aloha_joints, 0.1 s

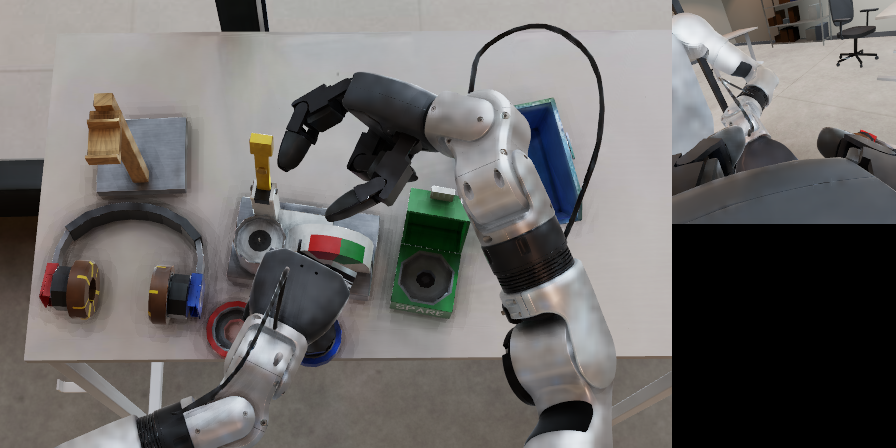R joints -76 -26 29 37 14 38 53, 347 14 276, -62 76 -20, 78 58 -21, 54, tips -28 53 130, -29 117 127, -56 47 56. L joints -38 28 -64 -13 57 44 -27, 275 19 81, 0 -2 -100, 78 -63 1, 53, tips 14 46 127, 13 108 132, 44 34 51. Camera 39 1 1029, 34 -1 -94, -3 -100 0
[-0.656, 0.482, -1.115, -0.220, 1.002, 0.767, -0.464, 0.55, 0.014, 0.046, 0.127, 0.013, 0.108, 0.132, 0.044, 0.034, 0.051, -1.334, -0.458, 0.498, 0.641, 0.240, 0.668, 0.929, 0.57, -0.028, 0.053, 0.130, -0.029, 0.117, 0.127, -0.056, 0.047, 0.056]

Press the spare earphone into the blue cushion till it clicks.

[-0.643, 0.434, -1.144, -0.132, 1.014, 0.760, -0.408, 0.62, 0.013, 0.047, 0.127, 0.013, 0.108, 0.132, 0.044, 0.034, 0.051, -1.334, -0.458, 0.498, 0.641, 0.240, 0.668, 0.929, 0.62, -0.027, 0.054, 0.130, -0.029, 0.117, 0.127, -0.056, 0.047, 0.056]
